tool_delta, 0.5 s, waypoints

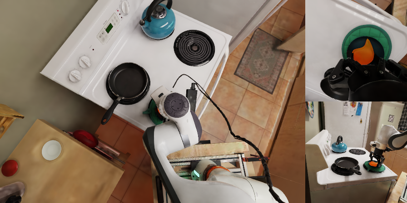R 76 714 126, 2 99 14, -12 14 -98, 75. Camera 749, 1 97 22, 100 -1 0

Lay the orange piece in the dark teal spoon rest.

R498500501499499502514
